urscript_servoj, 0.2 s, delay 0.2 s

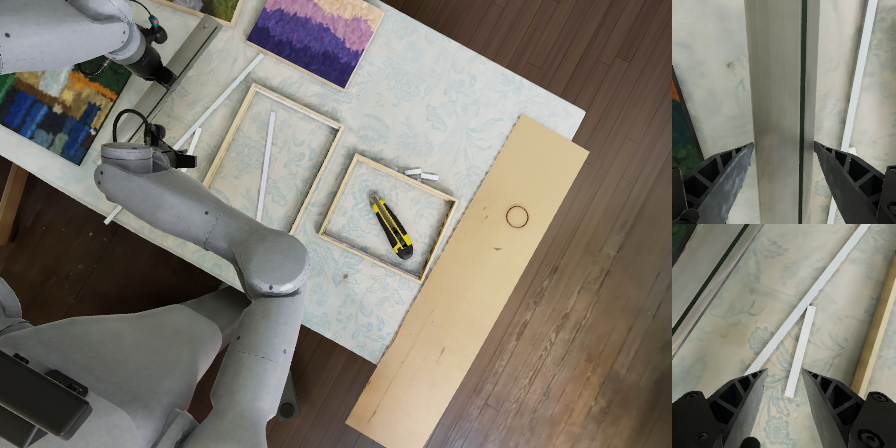R joints -30 -102 -5 -75 128 20 -71, 327 244 60, 28 21 -94, 41 -91 -8, 29. L joints -21 -58 76 -71 -135 45 -8, 457 344 77, 0 -2 -100, -13 -99 2, 54. Camera 323 -180 960, 5 2 -100, 48 -87 0
servoj([-0.5193, -1.7743, -0.0805, -1.3058, 2.2284, 0.3471, -1.2413]) # right
rq_move(164) # right
servoj([-0.3708, -1.0052, 1.3336, -1.2350, -2.3525, 0.7769, -0.1409]) # left
rq_move(87) # left

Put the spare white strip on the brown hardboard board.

servoj([-0.5230, -1.7977, -0.0395, -1.2529, 2.2767, 0.3252, -1.2846]) # right
rq_move(167) # right
rq_move(215) # left
